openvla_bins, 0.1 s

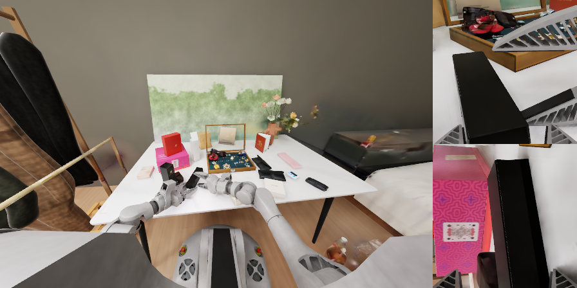R -116 220 756, -76 1 65, 24 93 26, 72. L -156 261 740, 48 -5 88, 86 23 -46, 68. Base. Camera 579, 0 -90 -44

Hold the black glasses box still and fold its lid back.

126 127 129 128 128 128 153 128 127 128 128 128 128 144 128 128 128
